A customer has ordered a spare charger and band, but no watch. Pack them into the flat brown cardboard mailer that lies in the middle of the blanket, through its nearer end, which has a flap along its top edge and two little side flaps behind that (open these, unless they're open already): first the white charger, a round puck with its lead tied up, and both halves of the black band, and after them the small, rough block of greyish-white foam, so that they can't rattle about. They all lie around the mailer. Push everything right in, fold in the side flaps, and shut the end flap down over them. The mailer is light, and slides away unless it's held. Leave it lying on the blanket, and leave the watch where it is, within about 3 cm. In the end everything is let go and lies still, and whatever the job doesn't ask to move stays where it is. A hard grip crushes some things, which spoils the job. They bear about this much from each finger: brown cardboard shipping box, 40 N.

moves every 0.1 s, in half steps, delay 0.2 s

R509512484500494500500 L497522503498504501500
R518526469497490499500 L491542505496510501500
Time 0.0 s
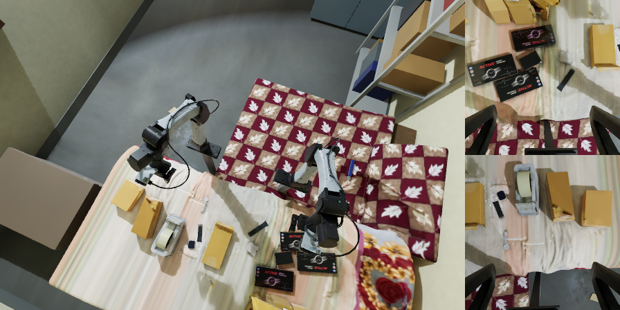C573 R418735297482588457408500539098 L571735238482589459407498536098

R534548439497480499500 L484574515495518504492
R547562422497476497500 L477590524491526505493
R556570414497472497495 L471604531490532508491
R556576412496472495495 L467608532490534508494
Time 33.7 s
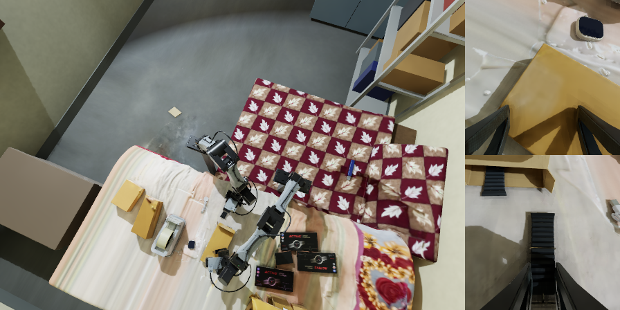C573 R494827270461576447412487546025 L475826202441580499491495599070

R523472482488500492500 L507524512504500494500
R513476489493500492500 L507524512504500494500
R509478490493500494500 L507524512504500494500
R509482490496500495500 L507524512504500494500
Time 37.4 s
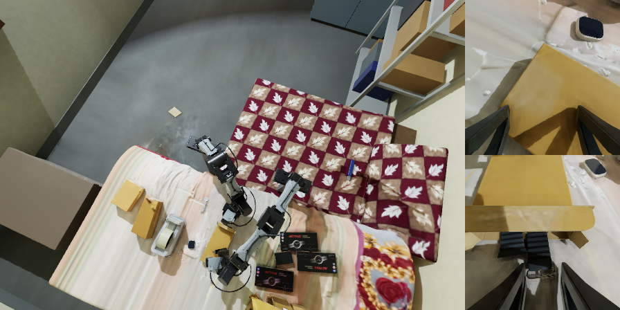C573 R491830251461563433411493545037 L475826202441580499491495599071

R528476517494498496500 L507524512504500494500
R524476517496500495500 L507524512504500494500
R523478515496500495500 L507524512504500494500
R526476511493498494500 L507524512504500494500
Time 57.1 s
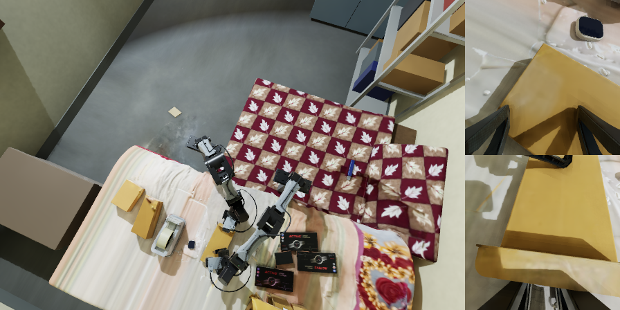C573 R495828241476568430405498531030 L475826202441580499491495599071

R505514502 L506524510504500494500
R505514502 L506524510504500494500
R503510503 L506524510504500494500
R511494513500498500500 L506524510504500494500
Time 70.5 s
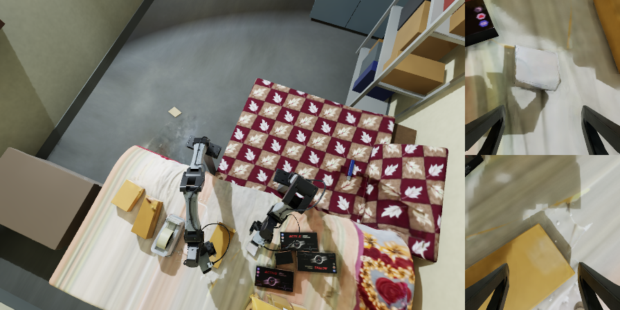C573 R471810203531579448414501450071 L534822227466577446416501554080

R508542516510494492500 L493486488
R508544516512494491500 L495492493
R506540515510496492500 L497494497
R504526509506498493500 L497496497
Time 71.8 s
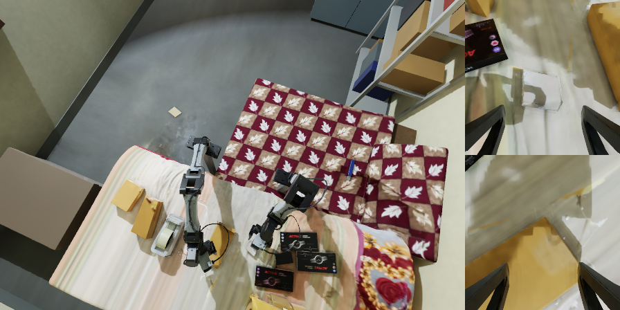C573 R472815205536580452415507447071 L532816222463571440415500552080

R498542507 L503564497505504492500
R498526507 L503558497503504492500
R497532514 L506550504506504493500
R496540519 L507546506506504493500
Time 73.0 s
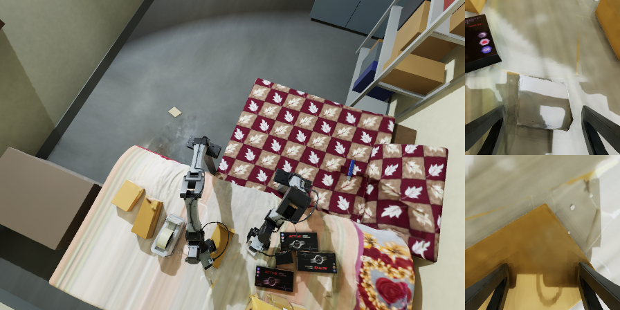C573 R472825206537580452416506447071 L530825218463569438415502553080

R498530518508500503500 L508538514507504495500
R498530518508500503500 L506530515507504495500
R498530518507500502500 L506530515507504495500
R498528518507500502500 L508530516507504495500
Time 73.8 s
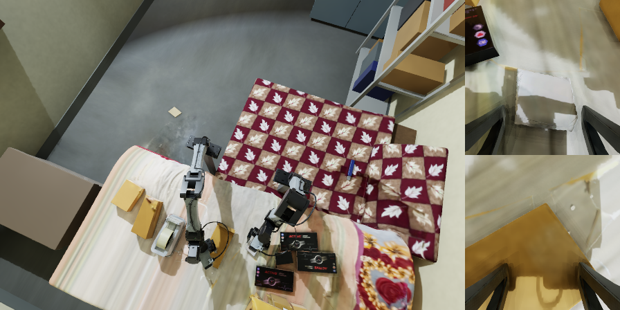C573 R472825206537579451416506446071 L531829218464570439415503553080

R498528518509502501500 L500506506
R498528518509502501500 L500504504
R498528518509502501500 L500504504
R498528518509502501500 L501504504
R498528518509502501500 L501502504
R498528518509502501500
R498528518509502501500 L501502502500500500495
R498528518509502501500 L501502502500500500495
R498528518509502501500 L501502502500500500492
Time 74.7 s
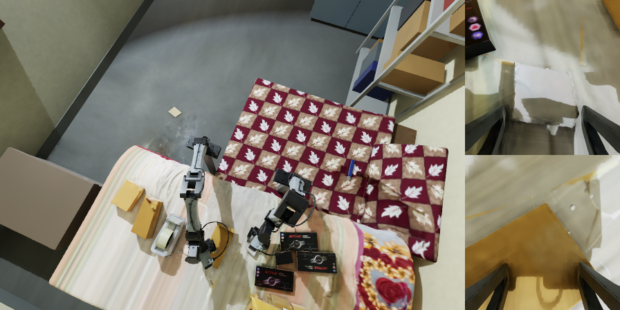C573 R472825206537579451416506446071 L531830219464572440416503554080

R498528518509502501500 L501500502500500500492
R498528518509502501500 L501500502500500500492
R498528518509502501500 L501500502500500500492
R498528518509502501500 L501500502500500500492
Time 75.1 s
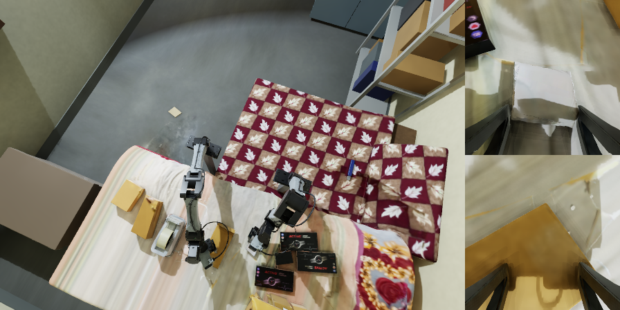C573 R472825206537579451416506446071 L531831219464572440416503554069

R498528518509502501500 L501500502500500500492
R498528518509502501500 L501500502500500500492
R498528518509502501500 L501500502500500500492
R498528518509502501500 L501500502500500500492
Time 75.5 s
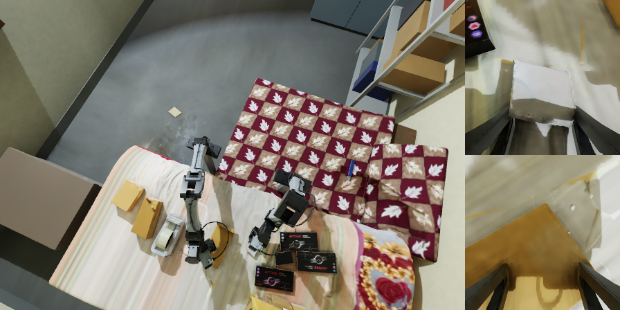C573 R472825206537579451416506446071 L531831219464572440416503554060

R498528518509502501500 L500500500500500500492
R498528518509502501500 L500500500500500500495
R498528518509502501500 L500500500500500500506
R498528518509502501500
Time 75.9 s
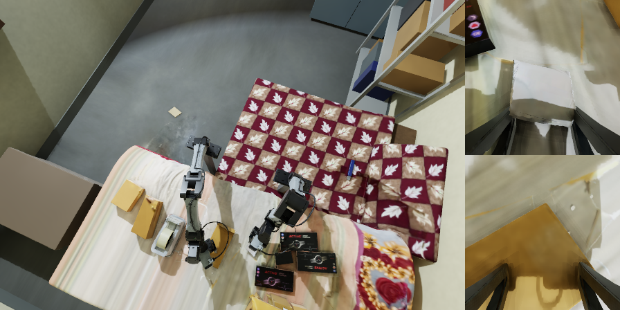C573 R472825206537579451416506446071 L531831219464572440416503554058

R498528518509502501500
R498528518509502501500
R498528518509502501500
R498528518509502501500
R498528518509502501500
R498528518509502501500
R498528518509502501500
R498528518509502501500
R498528518509502501500
R498528518509502501500
R498528518509502501500
R498528518509502501500
R498528518509502501500 L504480511
R498528518509502501500 L508462520
R498528518509502501500 L509444546
R498528518510502503500 L502428559499498503500
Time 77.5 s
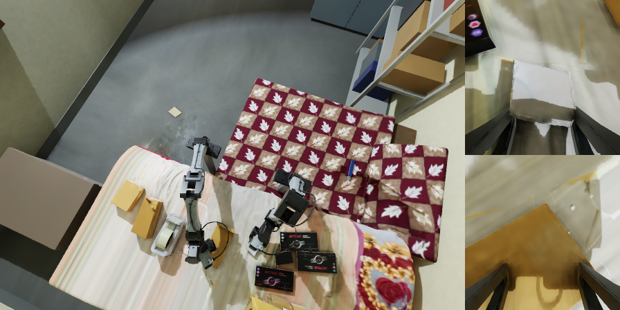C573 R472825206537579451416506446071 L532830221465573441416503554058

R498528518509502501500 L486438580498492505500
R498528518509502501500 L475454596497488508500
R498528518509502501500 L472476603500482506500
R498528518509502501500 L474482598502476506500
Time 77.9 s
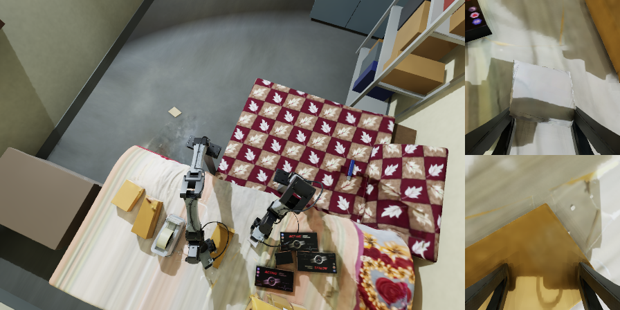C573 R472825206537579451416506446071 L532824234463575444417501556058

R498528518509502501500 L460480580498470507500
R498528518509502501500 L449478567495466508500
R498528518510502503500 L432478552491460510500
R498528518510502503500 L409470536488458513500
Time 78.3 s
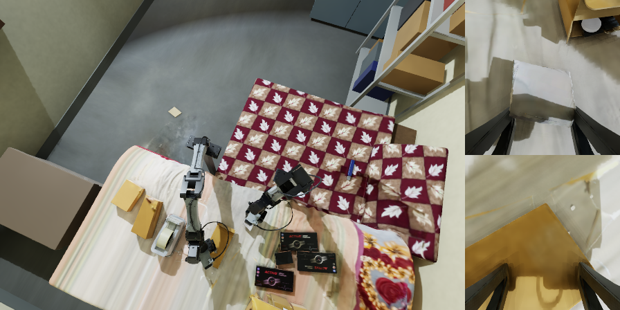C573 R472825206537579451416506446071 L526825256467579449417501555058

R498528518509502501500 L397474523486456514500
R498528518509502501500 L398482520486458514500
R498528518509502501500 L413488497487464516500
R498528518509502501500 L424492476487472516500
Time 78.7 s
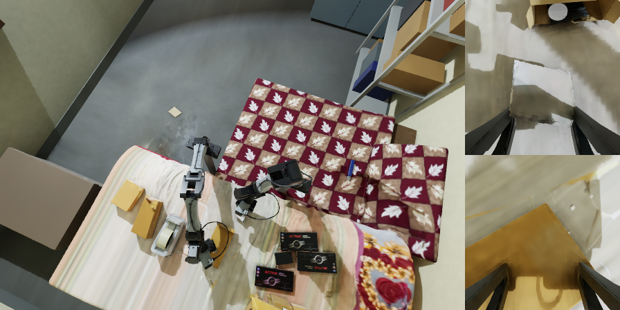C573 R472825206537579451416506446071 L513826267475580445411504546058

R498528518509502501500 L447496456489480511500
R498528518509502501500 L459502450491486505500
R498528518509502501500 L473498453491490504500
R498528518510502503500 L476494460491492504500
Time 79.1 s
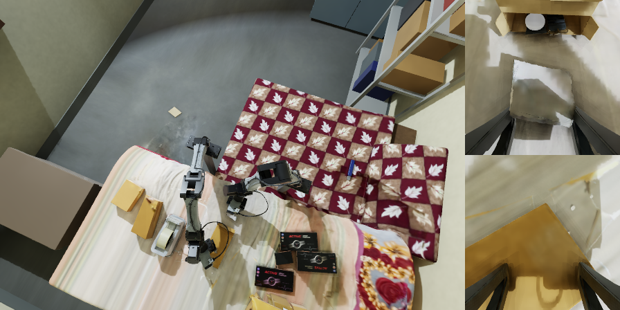C573 R472825206537579451416506446071 L502828266477578441407500537058

R498528518509502501500 L481490473493496503500
R498528518509502501500 L482486477493496503500
R498528518509502501500 L486486480493496503500
R498528518509502501500 L485486482493498503500
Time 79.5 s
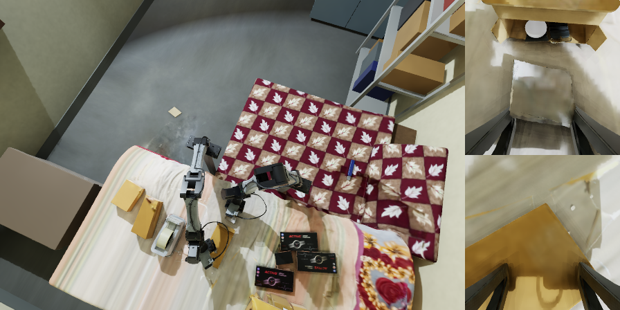C573 R472825206537579451416506446071 L501829263479577440406500534058

R498528518509502501500 L485486484493498503500
R498528518510502503500 L487488484493498503500
R498528518509502501500 L490488485493496503500
R498528518509502501500 L496492489494496500500
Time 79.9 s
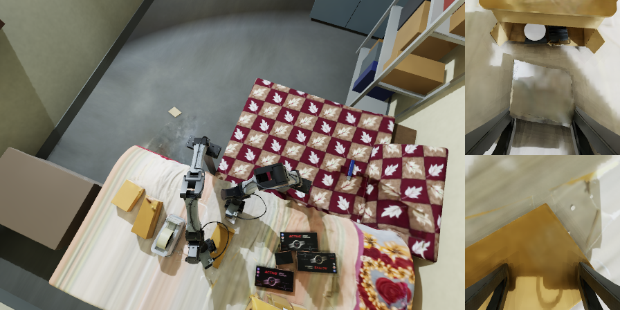C573 R472825206537579451416506446071 L500829262478577440406500534058

R498528518509502501500 L499494492
R498528518510502503500 L501498497
R498528518509502501500
R498528518509502501500
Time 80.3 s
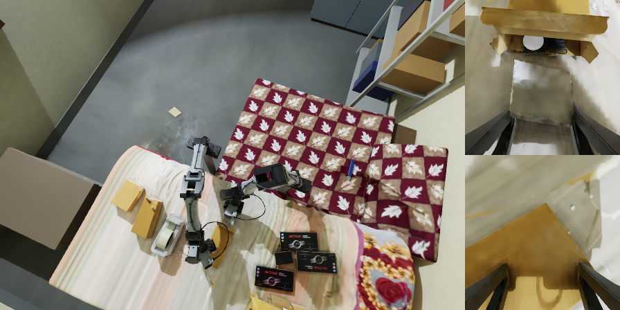C573 R472825206537579451416506446071 L498827260478575438406500533058

R498528518509502501500
R498528518509502501500
R498528518510502503500 L497502493504500500504
R498528518510502503500 L495502483506498500500
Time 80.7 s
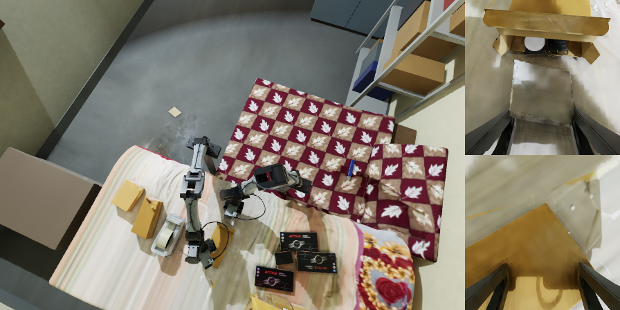C573 R472825206537579451416506446071 L499827260478575437406500533058

R498528518509502501500 L492504475508496499500
R498528518509502501500 L489506477508500499500
R498528518509502501500 L484508481508502499500
R498528518509502501500 L485510482506504500500
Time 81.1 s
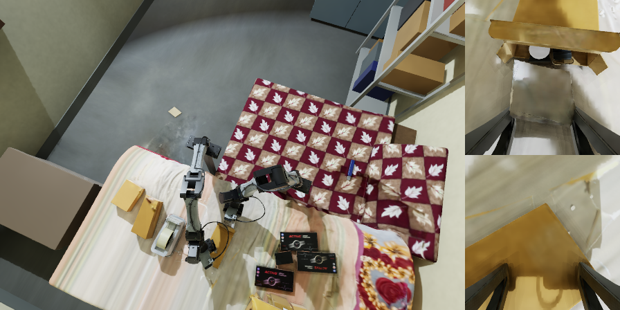C573 R472825206537579451416506446071 L498827256481575437404501529058

R498528518509502501500 L482510481506506500500
R498528518509502501500 L484510481506506500500
R498528518509502501500 L478506476504506500500
R498528518509502501500 L478508476504506500500
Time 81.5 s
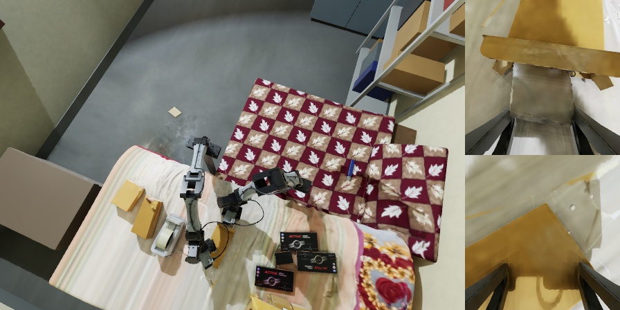C573 R472825206537579451416506446071 L497828252482576438404501528058

R498528518509502501500 L478508472504506500500
R498528518510502503500 L478508470504506500500
R498528518511502502500 L479506474504506500500
R500526517509502501500 L483504485503508501500
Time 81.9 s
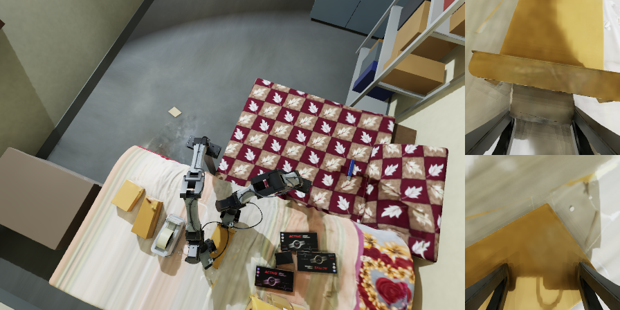C573 R471825205537579451416505446071 L495829248482577438404501528058

R502524516509502501500 L486502491503508501519
R502526516509502501500 L486502491503508501519
R502524516509502501500 L487500494503506501511
R502524516509502501500 L488500502503506503500
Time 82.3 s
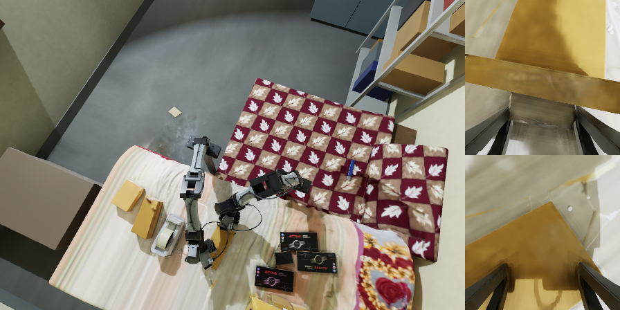C573 R471825205536579450416504446071 L494829246483577439404502528071

R501524514508502499500 L491502505
R501522514508502499500 L496502506
R501524514509502501500 L505494519494500502500
R501522514508502499500 L511484534485500506500
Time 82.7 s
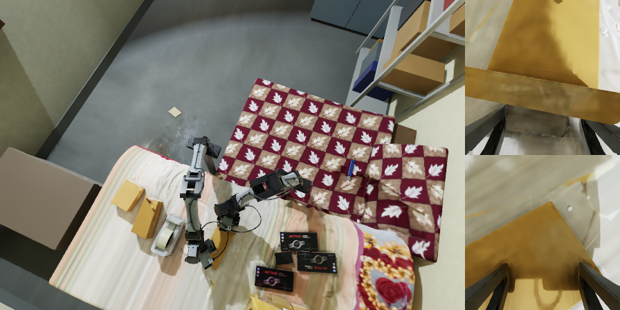C573 R471825205536579450416504446071 L492829245481577440405500531076

R501522514508502499500 L527486543479504506494
R501522514509502501500 L532482548476508505494
R501522514508502499500 L528474532478506504494
R501522514508502499500 L522470519478508504488
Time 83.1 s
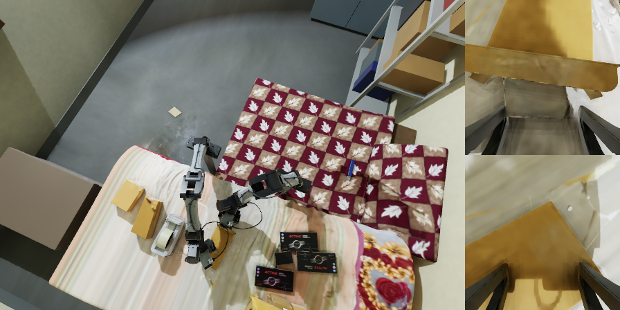C573 R471825205536579450416504446071 L493831250476573436406498534072

R501522514509502501500 L518472512479510506488
R502522516509502501500 L517476511482508503490
R501522514508502499500 L517484504487506499488
R501522514508502499500 L513490499489504498488
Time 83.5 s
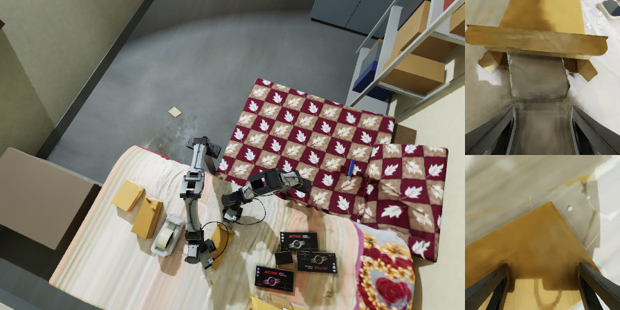C573 R471825205536579450416504446071 L495830253469566432408496539058

R501522514508502499500 L514496497490504497489
R504522516508502499500 L517504495492502497488
R502522516509502501500 L522516496495502493488
R502524516509502501500 L525518499496502491491
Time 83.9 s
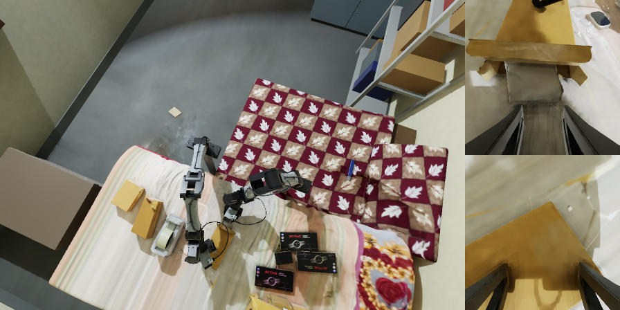C573 R471825205536579450416504446071 L494828252463561430410495543040

R501524514508502499500 L525514499499500492495
R499522515508502499500 L524510501500500494500
R501522514509502501500 L520508503
R502524516509502501500 L520508503
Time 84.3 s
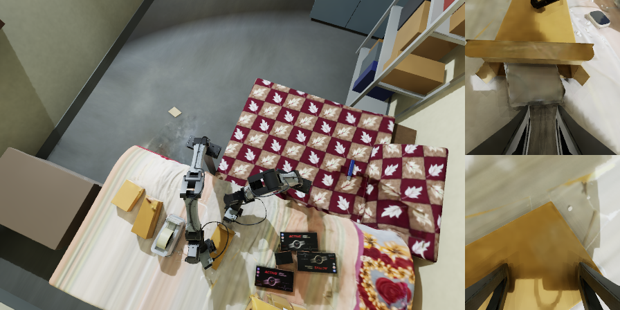C573 R471825205536579450416504446071 L494829252463560429410497544029

R501522514508502499500 L520510503
R499522515508502499500 L516506502
R501522514509502501500 L509502501
R502524516509502501500
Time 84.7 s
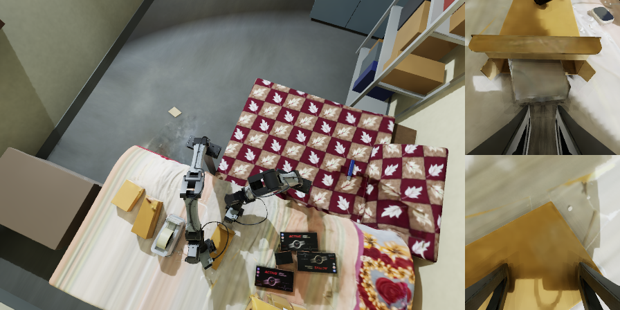C573 R471825205536579450416504446071 L496830252464561430410498545029

R501522514508502499500
R501522514508502499500
R501522514508502499500
R502524516509502501500
R500526517509502501500 L495498491500502500500
R498530518508502499500 L491500482501504502500
R498530518508502499500 L484500476
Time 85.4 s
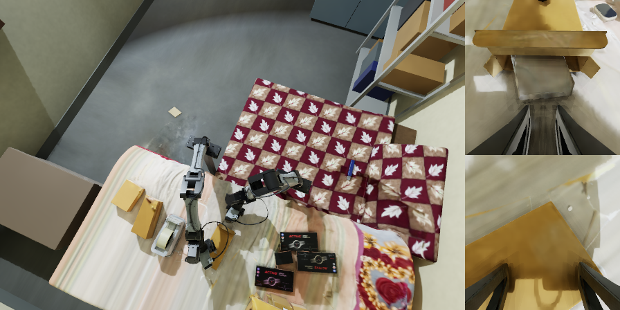C573 R471825205536579450416504446071 L497830252464561430410499544029

R498530518509502501500 L480504476
R498530518511502500500 L472504477500506500500
R498530518511502500500 L468502474
R498528518509502501500 L468500472
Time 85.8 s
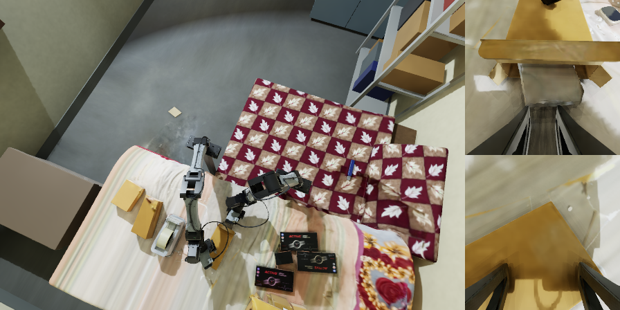C573 R471825205536579450416504446071 L497830248465562430410499544029

R498528518509502501500 L469500469
R498530518509502501500 L469502471
R498528518509502501500 L472504477
R498528518511502500500 L475506480
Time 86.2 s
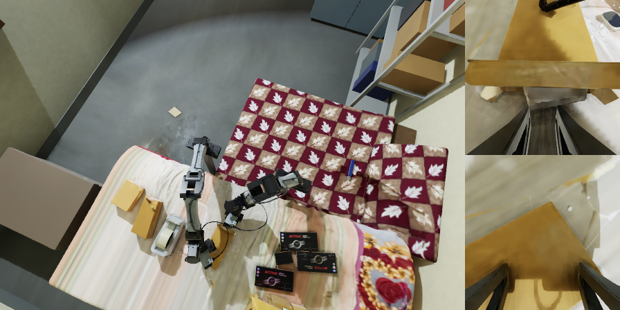C573 R471825205536579450416504446071 L495830244464561429411499545029

R498530518511502500500 L475506480
R498528518509502501500 L479504485
R498528518509502501500 L482502492
R498530518511502500500 L485502499
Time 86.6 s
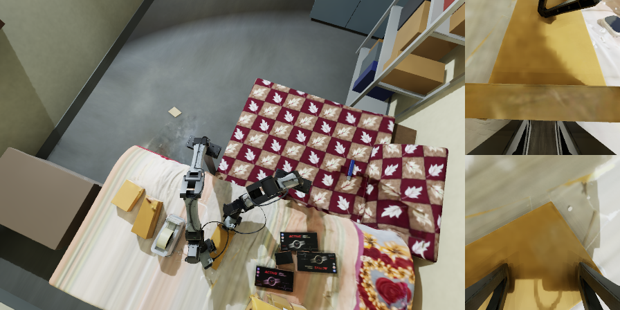C573 R471825205536579450416504446071 L493831240464561429411499545029

R498530518511502500500 L485502499
R498528518509502501500 L485502499
R498528518509502501500 L485502499
R498530518511502500500 L495492510504502499500
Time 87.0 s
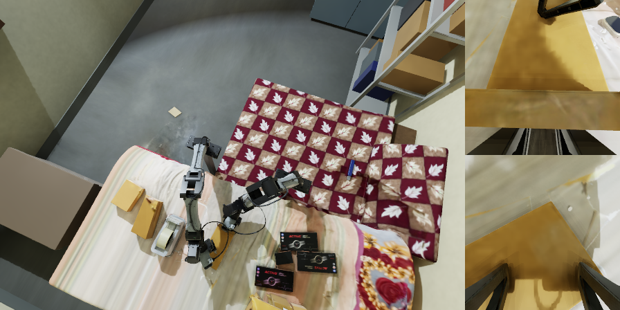C573 R471825205536579450416504446071 L492831240464561430411499545029

R498530518511502500500 L507484523507502497500
R498528518509502501500 L519474531506502500494
R498528518509502501500 L525468535505500502494
R498528518509502501500 L521468531504500505492
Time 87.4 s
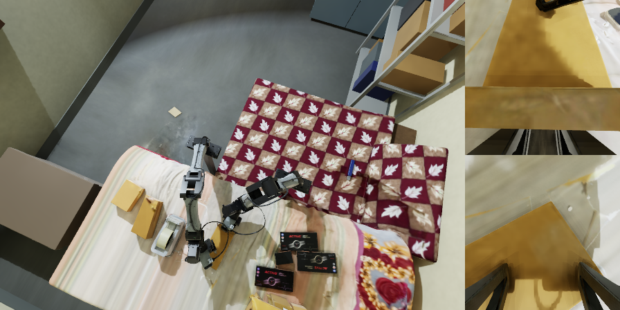C573 R471825205536579450416504446071 L493832240465564431411501546027

R498528518509502501500 L513468527503500507488
R498530518511502500500 L512470525503500507489
R498528518511502500500 L511474523503500507492
R498528518509502501500 L509474522503500507500
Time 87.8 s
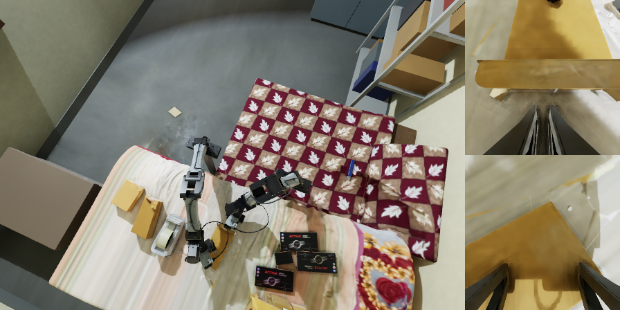C573 R471825205536579450416504446071 L498831244467566433411502546013

R498528518509502501500 L507474523502500506500
R498528518509502501500 L504474520500500506500
R498530518511502500500 L503474518500502506496
R498530518511502500500 L507474519500500506500
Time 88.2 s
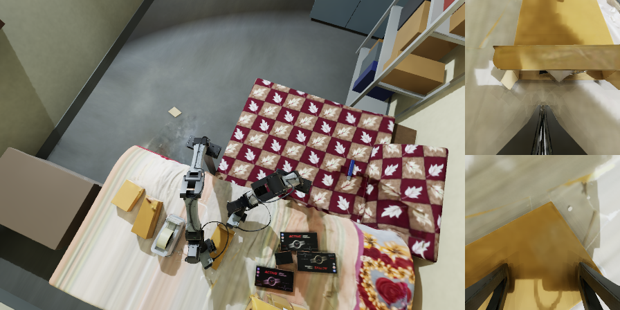C573 R471825205536579450416504446071 L501831246467568434411501546005

R498528518509502501500 L504474516501500508500
R498528518509502501500 L496474512499500509500
R498530518511502500500 L494476511499500509500
R498528518509502501500 L494478511498500507504
